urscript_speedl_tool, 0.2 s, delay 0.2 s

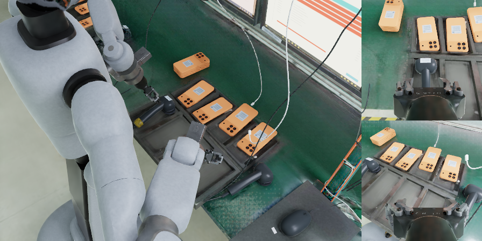R 82 921 641, 27 77 58, 90 0 -43, 96. L -101 957 915, 33 91 26, 61 0 -79, 64. Camera 1063, 0 77 64, 100 0 0

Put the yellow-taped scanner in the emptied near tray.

speedl(in_tool([0.000, 0.000, 0.000, 0.00, 0.00, 0.00]), a=5) # right
rq_move(14) # right
speedl(in_tool([0.004, 0.002, -0.011, -0.01, 0.01, 0.00]), a=5) # left
rq_move(93) # left
